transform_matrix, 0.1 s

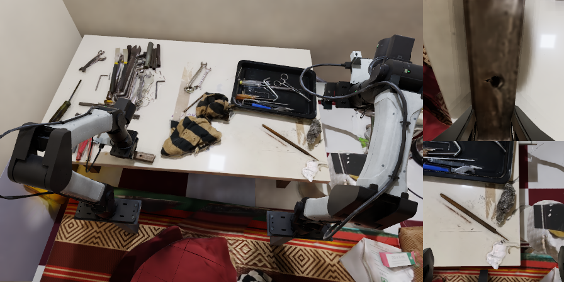R 282 -368 311, 48 -1 -87, 1 -100 2, 98. L 207 287 23, 2 -1 -100, 99 -12 2, 30. Camera -183 -30 863, 49 2 -87, 8 -100 2
right matrix: 0.875 0.011 0.484 0.282 0.017 -1.000 -0.008 -0.368 0.484 0.016 -0.875 0.311; gripper: 0.098
left matrix: 0.125 0.992 0.016 0.207 0.992 -0.125 -0.007 0.287 -0.005 0.016 -1.000 0.023; gripper: 0.030

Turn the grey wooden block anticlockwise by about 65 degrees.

right matrix: 0.875 0.011 0.485 0.282 0.017 -1.000 -0.008 -0.368 0.484 0.016 -0.875 0.311
left matrix: 0.102 0.995 0.015 0.207 0.995 -0.102 -0.004 0.289 -0.003 0.016 -1.000 0.020; gripper: 0.000
